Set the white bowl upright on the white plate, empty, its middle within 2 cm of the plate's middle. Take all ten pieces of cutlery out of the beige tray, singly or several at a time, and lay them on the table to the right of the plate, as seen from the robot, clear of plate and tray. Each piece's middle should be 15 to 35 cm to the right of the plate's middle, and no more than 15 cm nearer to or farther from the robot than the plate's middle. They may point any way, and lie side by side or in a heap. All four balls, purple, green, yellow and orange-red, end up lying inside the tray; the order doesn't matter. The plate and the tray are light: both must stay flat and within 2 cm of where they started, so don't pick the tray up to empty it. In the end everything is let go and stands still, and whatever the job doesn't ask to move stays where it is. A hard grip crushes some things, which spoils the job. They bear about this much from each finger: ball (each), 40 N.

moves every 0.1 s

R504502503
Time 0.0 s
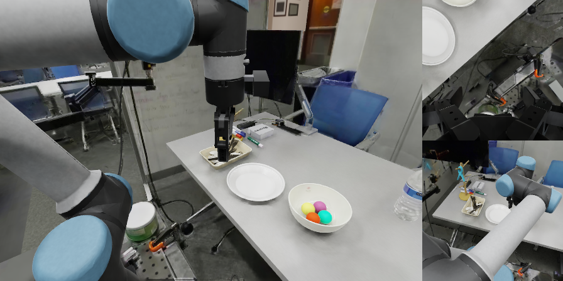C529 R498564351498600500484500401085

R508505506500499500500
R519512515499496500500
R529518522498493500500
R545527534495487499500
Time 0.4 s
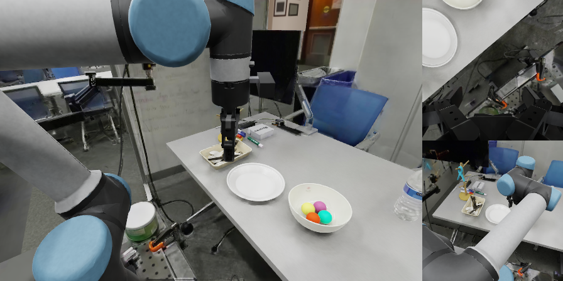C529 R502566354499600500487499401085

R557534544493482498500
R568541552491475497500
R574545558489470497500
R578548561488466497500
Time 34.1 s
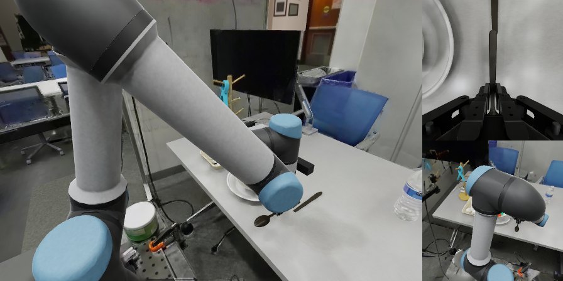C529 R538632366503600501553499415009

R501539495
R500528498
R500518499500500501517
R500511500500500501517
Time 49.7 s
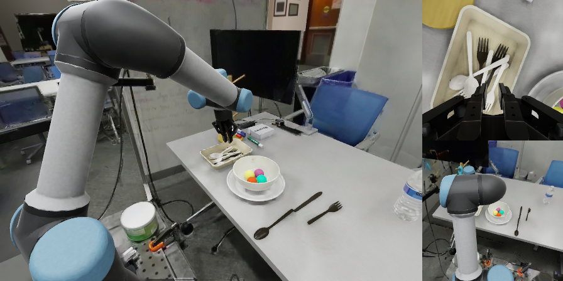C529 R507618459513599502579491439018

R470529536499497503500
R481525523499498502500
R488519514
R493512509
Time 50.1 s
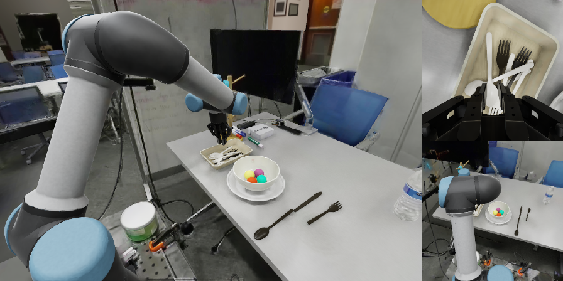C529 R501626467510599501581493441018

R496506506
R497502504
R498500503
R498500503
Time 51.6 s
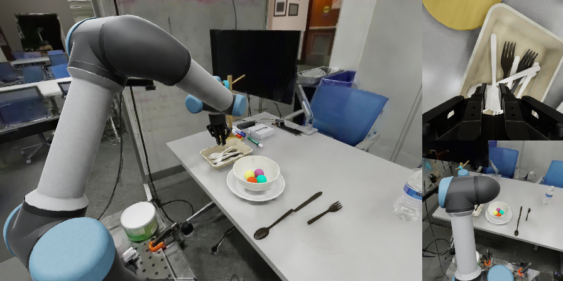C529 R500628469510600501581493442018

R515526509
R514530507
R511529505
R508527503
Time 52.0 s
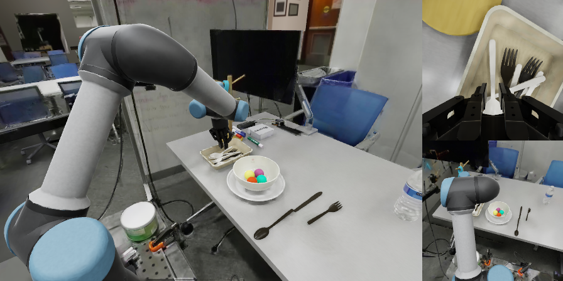C529 R503635471510600501581493442018

R505521502
R503516501
R502510501
R502506500
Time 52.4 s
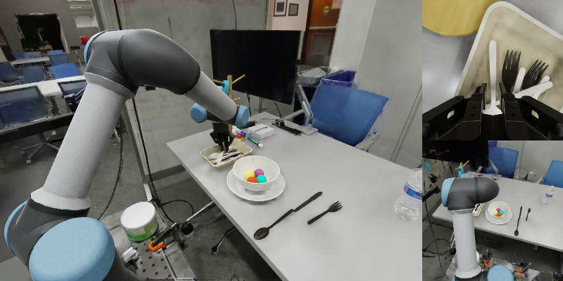C529 R504639472510600501581493442018

R501503500
hold
hold
hold
R501500499500500500482
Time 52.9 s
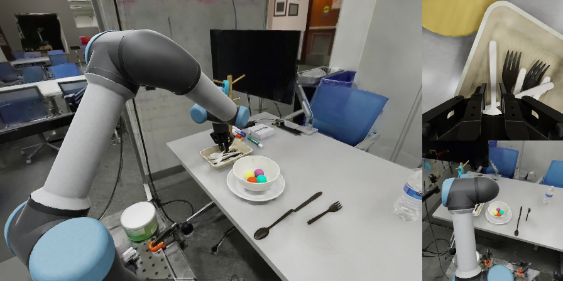C529 R504639472510600501581493442018

R501500499500500500482
R501500499500500500482
hold
R501500499500500500493
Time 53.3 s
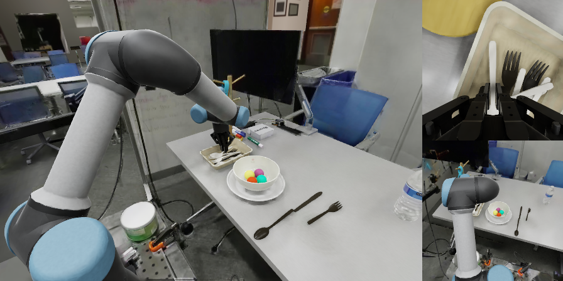C529 R504639472510599501581493442008

R500500499500499500492
R500496499500499500492
R499491499
R499478499
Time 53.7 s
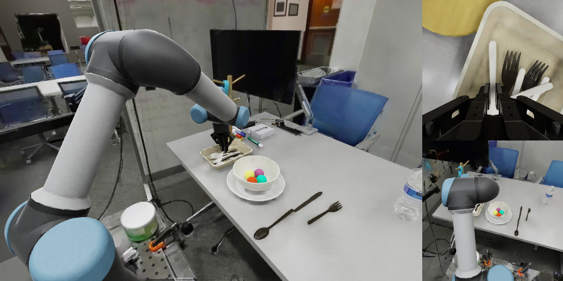C529 R504639471510599502581493442008

R499466499500501500492
R500450495502505500492
R502437493503510499492
R507436483505515499492
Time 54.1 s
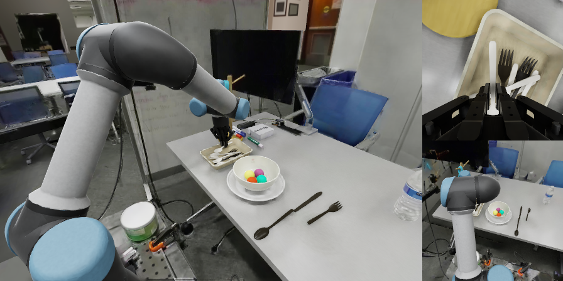C529 R504631471510600502580493441008

R511439474506518499492
R519454458508522498492
R526467444508525498492
R528480439508524498492
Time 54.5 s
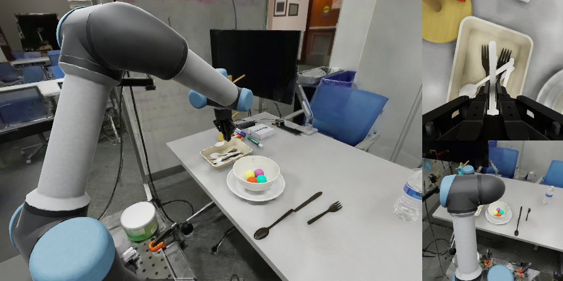C529 R508618461512599505568496427008

R529488438507522498492
R524492448506517499492
R520495457504512499492
R514496470503508499492
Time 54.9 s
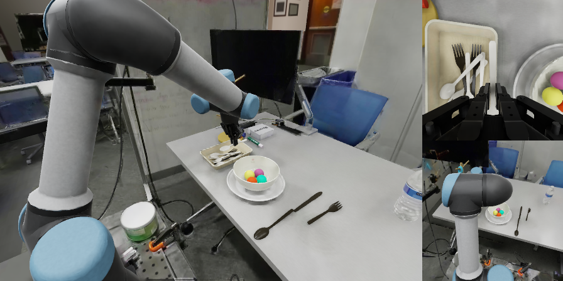C529 R514616448514599508556499417008

R509496480502505499492
R505496489501503499492
R503496494
R502497498
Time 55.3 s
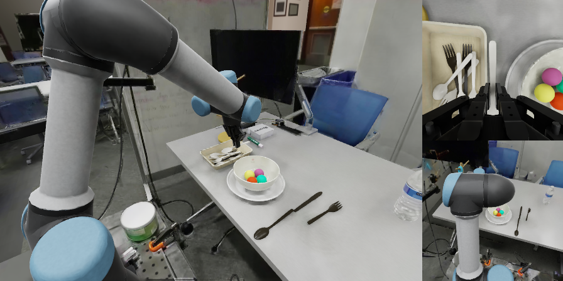C529 R516616444514599509553500415008

R501497499
R501497500
R501497500
R500497500
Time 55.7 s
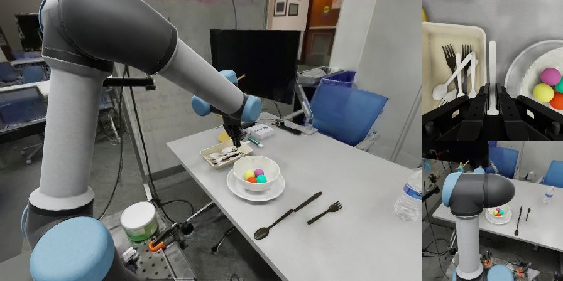C529 R516616444515599509553500415008

hold
hold
hold
hold
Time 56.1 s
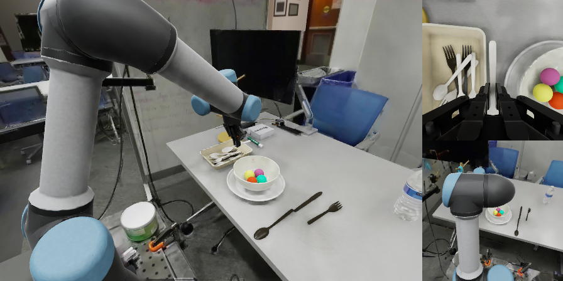C529 R516615444515598509553500415008

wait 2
R501501495
R503501489
R508501473
R513501459
R520500437
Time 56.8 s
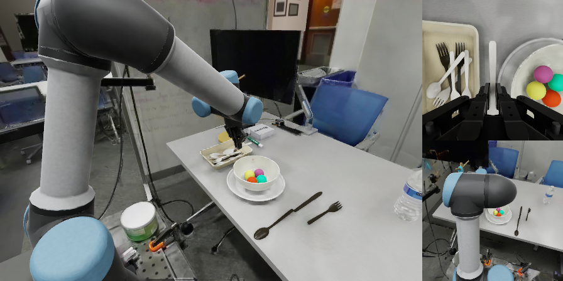C529 R517616439515599508553499415008

R526500419
R531500401
R534500388
R536500380500500501492
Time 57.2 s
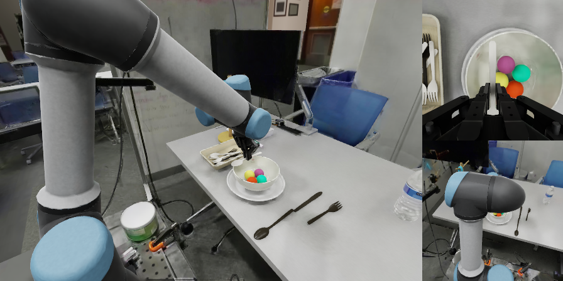C529 R524616416515599508553499415008

R537500376
R538500374
R538500373
R535502382
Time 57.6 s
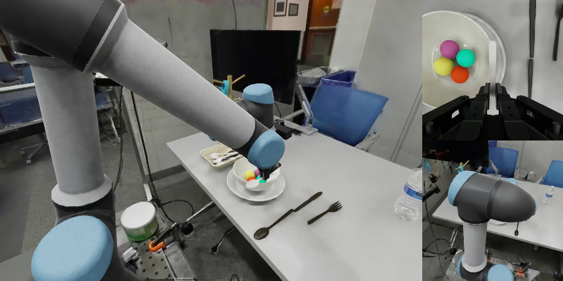C529 R533616386514599508553500415008

R533505390
R527520410
R522534428
R516551450
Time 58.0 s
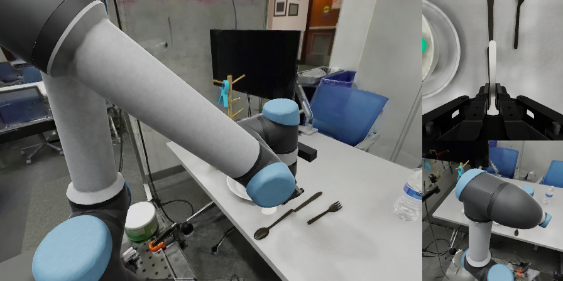C529 R540619363514599508553500415008

R511564468
R507563481
R504557490
R501543495
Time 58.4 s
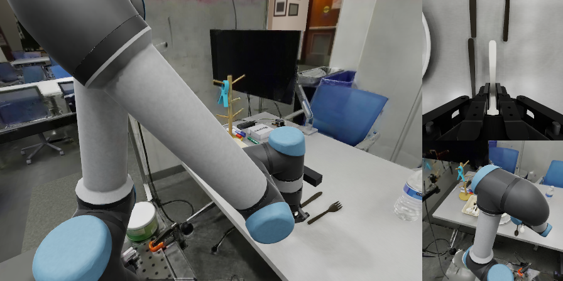C529 R543633357514599508553499415008

R500530497
R500519499500500501518
R500512499500500501518
R500507500500500501518
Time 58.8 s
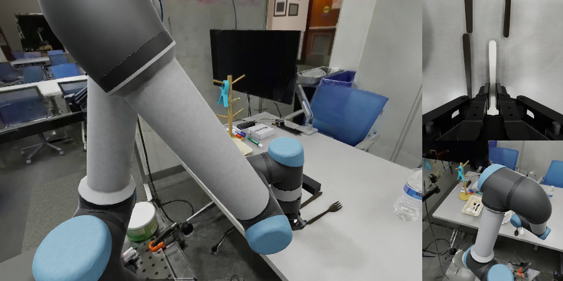C529 R542639357514599508553500415012

R500504500500500500518
R500503500501500500510
R501502500
hold
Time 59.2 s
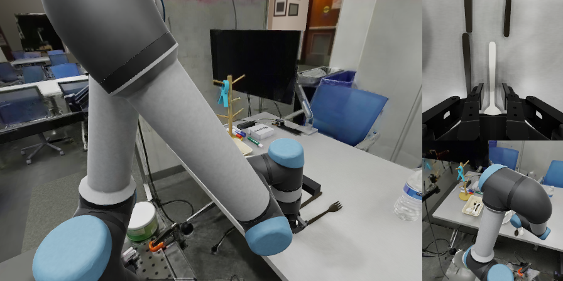C529 R543639357514599509553500415026

hold
R500496500
R499490500
R498475502
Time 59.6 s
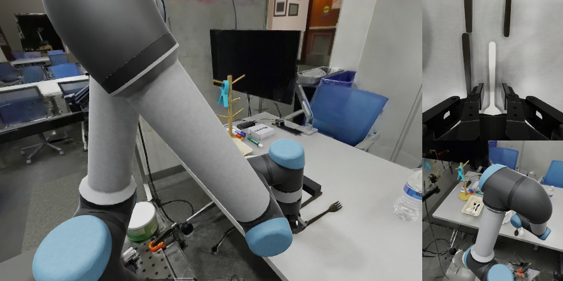C529 R542639357514599509553501415026

R498461503
R496445512
R493434521
R487439540499502499500
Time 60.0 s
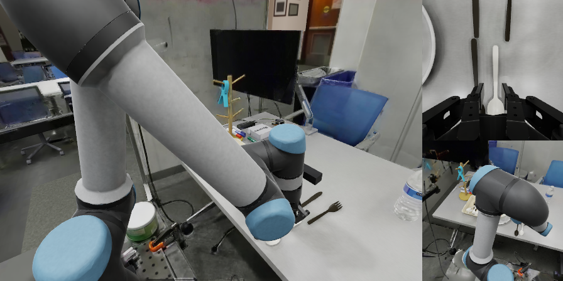C529 R542628359513599509553501415026

R482446557499504499500
R476462578499509499500
R472475595500514499500
R468485608500519498500
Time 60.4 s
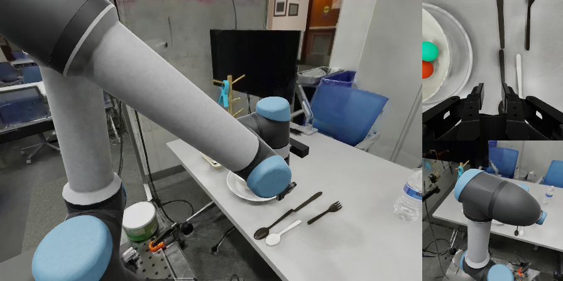C529 R537619375514599508547500412026

R466491616500523498500
R464495620500526498500
R463496622500528498500
R462497623500529498500
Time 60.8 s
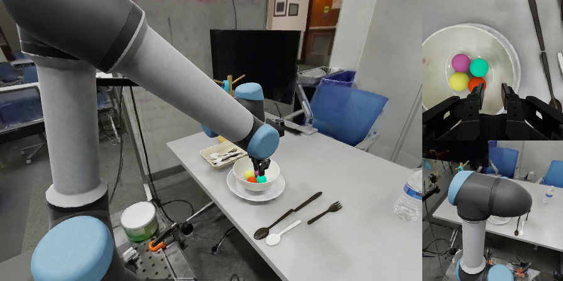C529 R529617403517598505528500404026

R461498623500530497500
R461498623500529497500
R461498623500528497500
R463499616500525498500
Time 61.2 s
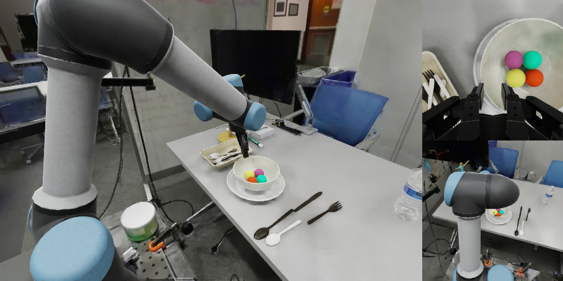C529 R521617433519598500503500400026

R465501610500522498500
R469511593500517498500
R473521577500514499500
R480526556500510499500
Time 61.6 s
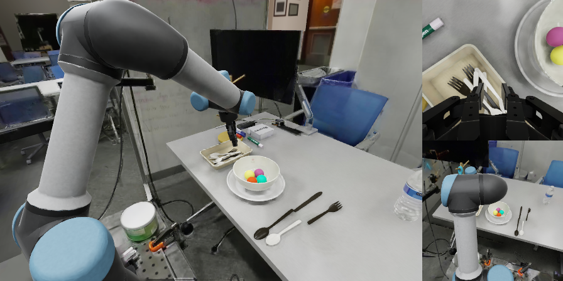C529 R514620456520598497487500401026

R485528539500507499500
R490522524500504499500
R493516515
R496509509
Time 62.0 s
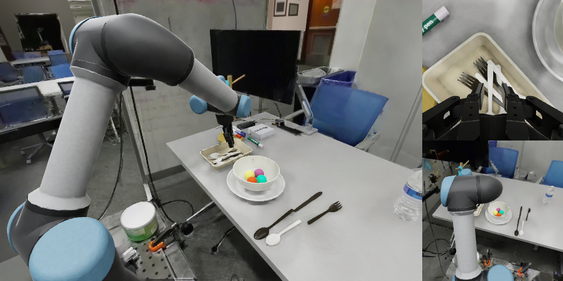C529 R512626463520598496483500402026

R497505506
R498501504
R498500503
R498498502
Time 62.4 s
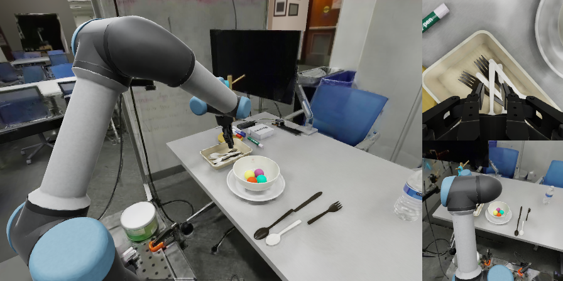C529 R512627463520598496482500402026

R498498502
R499498502
R499498502
hold
hold
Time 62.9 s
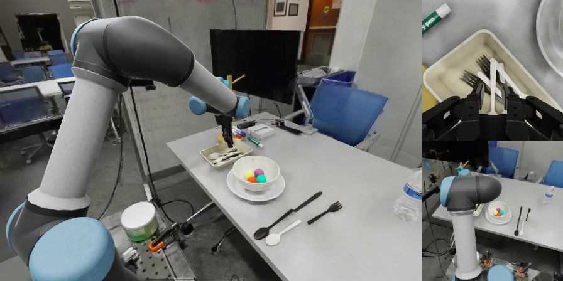C529 R511627464521598496483500402026

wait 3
R504504498
R508507497
R516516495
R523524494
R522529494
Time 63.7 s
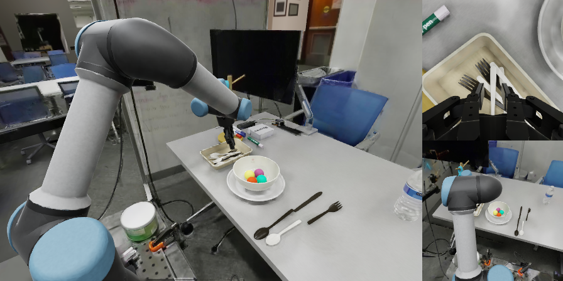C529 R514629464521598496483500401026

R519532495
R512527497
R507522498
R503515498
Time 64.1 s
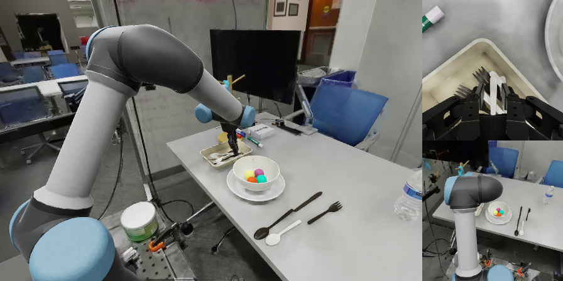C529 R517635463521598496483500401026

R502510498
R501506498
R501505498
R501504498
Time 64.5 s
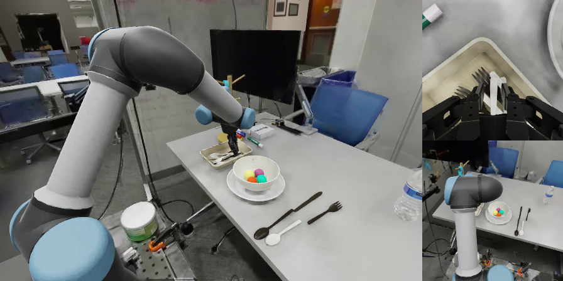C529 R517637463521598496483500401026

R501503498
R501502499
hold
hold
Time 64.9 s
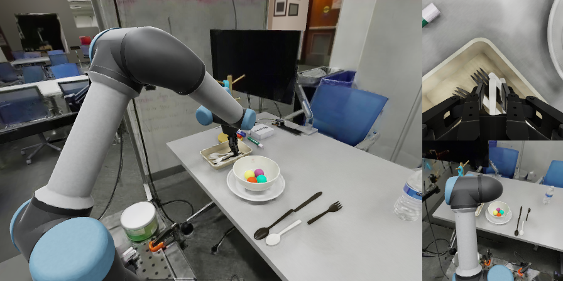C529 R518638463521598496483500402026

hold
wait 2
R500499500500500500474
R500499500500500500474
R500499500500500500474
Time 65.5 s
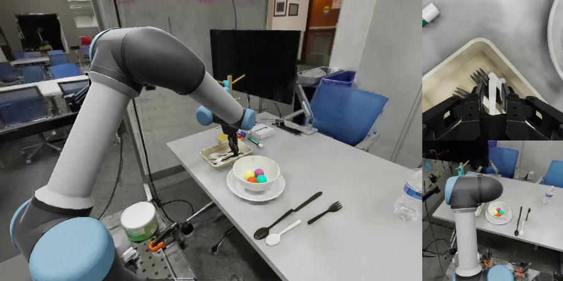C529 R518638463521598496483500402020

hold
R500499500500500500487
R500499500500500500490
R499494500500500500490
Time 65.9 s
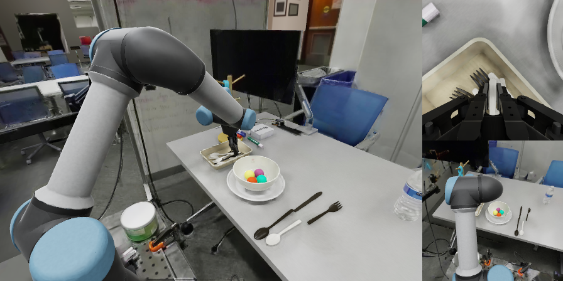C529 R517638462520598496483500402010

R499490501500500500490
R498478500500499500490
R497466500500498500490
R496453496500486503490
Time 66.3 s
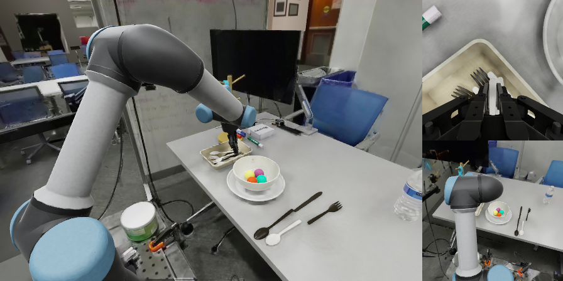C529 R517634462520598496483499401010

R495443493500474506490
R495445482499461509490
R496451471499452511490
R497465460498450512490
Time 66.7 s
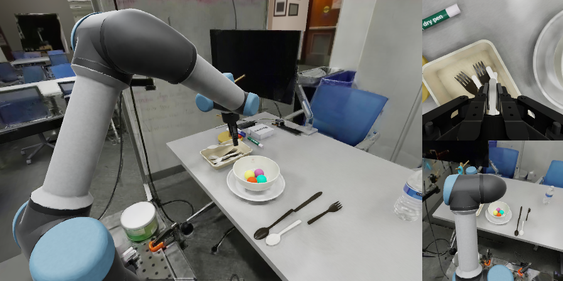C529 R516622459514599500511498401010

R498477452498450512490
R499487454499459509490
R499493459499469507490
R499496470500479505490
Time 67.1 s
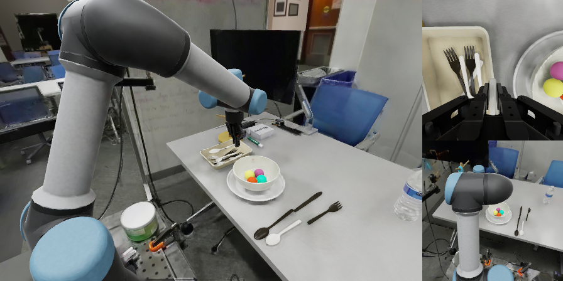C529 R516618448505600502546499411010

R499498479500487503490
R500498487500493502490
R500499493500497501490
R500499496
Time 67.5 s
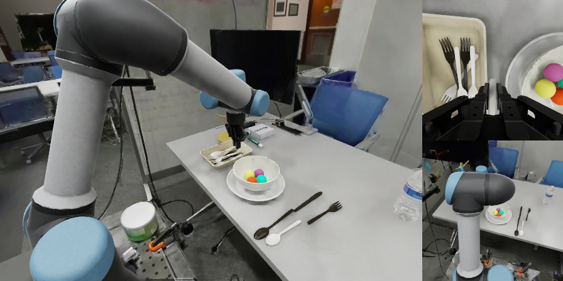C529 R516617444503600502553500415010

R500499498
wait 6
R502500496
R504500491
R511500478
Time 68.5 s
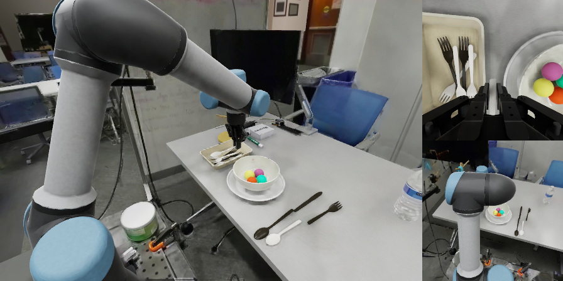C529 R516617443503600502553500415010

R517500466
R527500447
R535500431
R543500415
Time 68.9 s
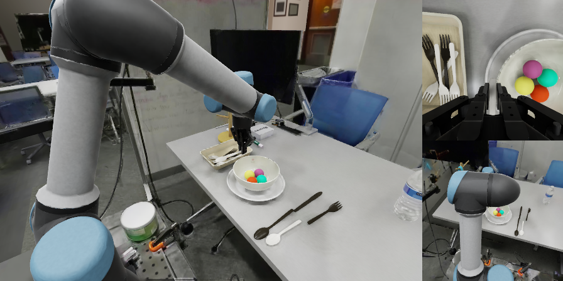C529 R522617431503600502553500415010

R549500403
R553500395
R555500390
R556500388
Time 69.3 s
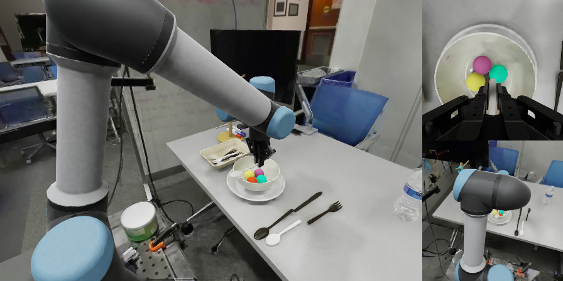C529 R534617407503600502553500415010

R556500387
R555500387
R555499388
R550503398
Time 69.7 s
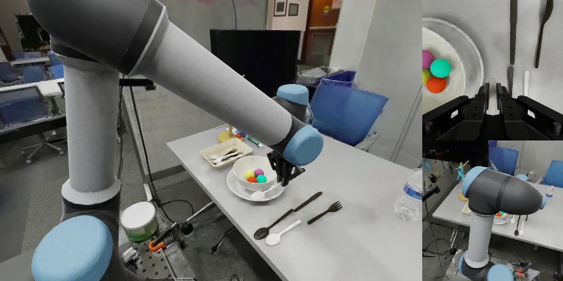C529 R547617380503600502553500415010

R545507407
R536524427
R529539443
R520554461
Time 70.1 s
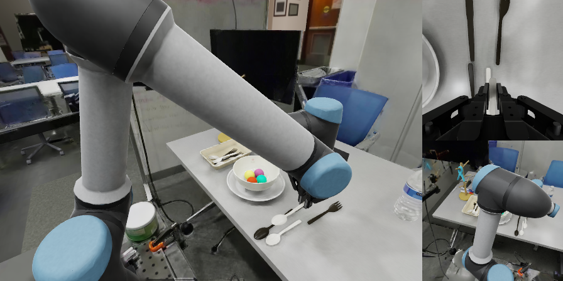C529 R556621361503600502553500415010

R513564475
R508560485
R504553492
R502540496
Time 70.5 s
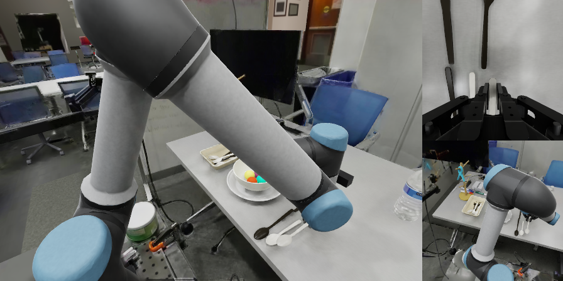C529 R559635356503600502553500415010

R500529498
R500518499500500500516
R500511499500500500516
R500507500500500500516
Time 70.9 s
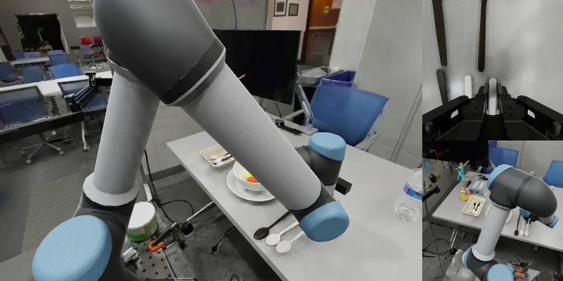C529 R559640356503600502553500415014

R500505500500500501516
R500504500500500501508
R500503500
hold
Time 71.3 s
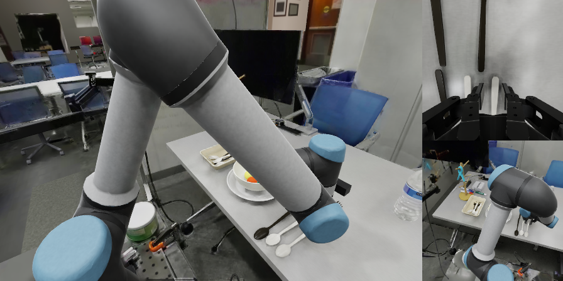C529 R559641356503600502553500415026

hold
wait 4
R500494500
R499489501
R499473502
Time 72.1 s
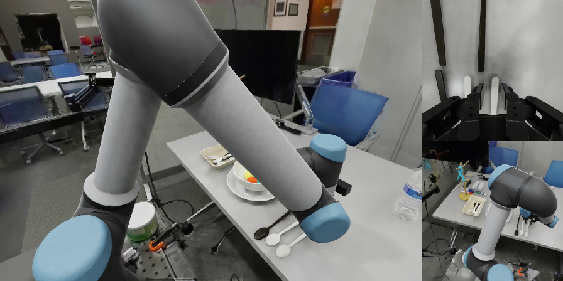C529 R559640356502600502553501415026

R498458503
R494443511
R489431519
R478437537
